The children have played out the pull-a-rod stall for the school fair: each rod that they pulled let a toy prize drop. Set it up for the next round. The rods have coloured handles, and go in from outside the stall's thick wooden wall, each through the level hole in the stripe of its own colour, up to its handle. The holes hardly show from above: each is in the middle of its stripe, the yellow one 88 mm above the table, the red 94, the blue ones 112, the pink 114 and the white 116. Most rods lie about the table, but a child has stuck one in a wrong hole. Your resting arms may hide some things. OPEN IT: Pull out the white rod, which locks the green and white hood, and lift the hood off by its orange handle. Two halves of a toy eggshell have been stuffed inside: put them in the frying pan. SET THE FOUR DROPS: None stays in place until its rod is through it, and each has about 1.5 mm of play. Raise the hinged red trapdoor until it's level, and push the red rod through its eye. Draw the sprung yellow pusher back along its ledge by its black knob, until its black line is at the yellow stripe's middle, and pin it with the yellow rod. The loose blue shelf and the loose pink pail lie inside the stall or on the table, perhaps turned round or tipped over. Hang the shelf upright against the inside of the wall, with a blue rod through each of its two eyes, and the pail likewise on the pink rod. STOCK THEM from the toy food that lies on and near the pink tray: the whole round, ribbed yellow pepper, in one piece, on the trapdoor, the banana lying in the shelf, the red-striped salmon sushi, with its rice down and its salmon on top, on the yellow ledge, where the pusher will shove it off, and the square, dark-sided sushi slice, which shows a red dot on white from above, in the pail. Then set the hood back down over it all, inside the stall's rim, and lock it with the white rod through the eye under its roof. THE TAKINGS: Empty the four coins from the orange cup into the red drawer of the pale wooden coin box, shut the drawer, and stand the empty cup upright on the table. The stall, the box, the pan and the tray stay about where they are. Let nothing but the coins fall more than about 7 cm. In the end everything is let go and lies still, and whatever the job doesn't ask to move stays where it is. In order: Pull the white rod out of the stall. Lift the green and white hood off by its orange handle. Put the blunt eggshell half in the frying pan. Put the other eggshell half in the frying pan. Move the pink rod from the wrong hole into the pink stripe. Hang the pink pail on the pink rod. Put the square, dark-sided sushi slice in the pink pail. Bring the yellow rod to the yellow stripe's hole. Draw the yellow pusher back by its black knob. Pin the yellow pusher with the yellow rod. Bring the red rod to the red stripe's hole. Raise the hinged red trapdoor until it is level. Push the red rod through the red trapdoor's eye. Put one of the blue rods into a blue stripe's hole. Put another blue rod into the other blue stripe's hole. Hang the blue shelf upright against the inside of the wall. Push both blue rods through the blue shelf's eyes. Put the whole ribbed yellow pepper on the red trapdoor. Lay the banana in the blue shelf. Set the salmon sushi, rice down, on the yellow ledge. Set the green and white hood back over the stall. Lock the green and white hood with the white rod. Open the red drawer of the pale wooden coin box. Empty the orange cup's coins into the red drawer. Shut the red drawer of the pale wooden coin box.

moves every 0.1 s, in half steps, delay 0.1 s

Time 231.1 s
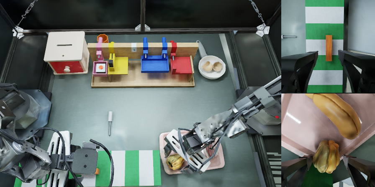C564 R533686273479596481430499572060 L466645263533594500498500600038

hold
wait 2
R500498500500500500495
R500500500500500500495
R500498500500500500490
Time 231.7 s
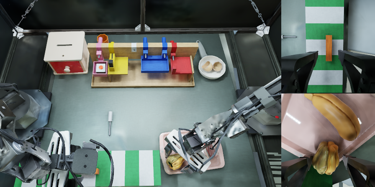C564 R534686273480596481430499572058 L466645263533594500498500600038

R498498501498500501490
R498498501498500501490
R498498501500500500490
R499500503500502500495
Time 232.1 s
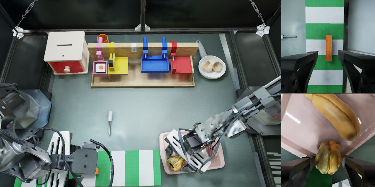C564 R534686272480596481430499571050 L466645263533594500498500600038

R498498501500502500495
R493466499499500503495
R485434496499500507505
R472402521507474515500
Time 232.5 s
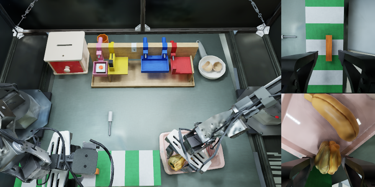C564 R534685273481596482430499571049 L466645263533594500498500600038

R461384546515446519500
R462390572525422522500
R464398586532410523500
R470408590536402521500
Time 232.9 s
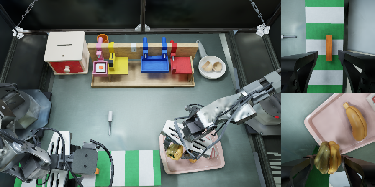C564 R531670281479597485409486538049 L466645263533594500498500600038

R477412591537400519500
R482422598536400517500
R488434600537400514500
R492446604537400510500
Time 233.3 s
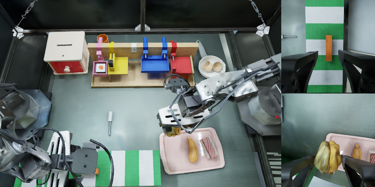C564 R529659297480598493407479469049 L466645263533594500498500600038

R494452604538400507500
R499466606537400503500
R506476607537400499500
R510482605535398495500
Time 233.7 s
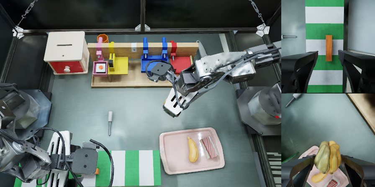C564 R531655315483598502448493415049 L466645263533594500498500600038

R514486604533398492500
R518490604532400488500
R522490602531400486500
R524488601529400482500
